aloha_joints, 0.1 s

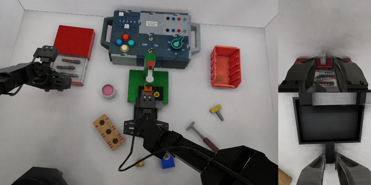R joints 52 29 28 -13 31 62, 242 -10 14, 11 -1 -99, 4 -100 2, 13. L joints 6 20 31 -2 33 11, 371 333 50, 12 -1 -99, 4 100 0, 30. Camera 154 16 774, 29 1 -96, 9 -100 1
[0.107, 0.341, 0.538, -0.041, 0.569, 0.187, 0.43, 0.902, 0.505, 0.485, -0.232, 0.536, 1.078, 0.19]

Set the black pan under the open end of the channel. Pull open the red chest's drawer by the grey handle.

[0.185, 0.301, 0.503, -0.055, 0.624, 0.273, 0.45, 0.894, 0.509, 0.481, -0.234, 0.540, 1.076, 0.00]
